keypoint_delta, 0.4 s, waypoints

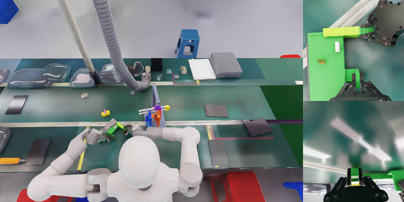R -195 1223 524, -48 78 39, -60 2 -80, 15. L -285 1201 454, 27 89 36, 79 0 -61, 8. Camera 1244, 1 84 55, 100 -2 0

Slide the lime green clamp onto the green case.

R499500499492502488509501511 L500501500516500485485501510
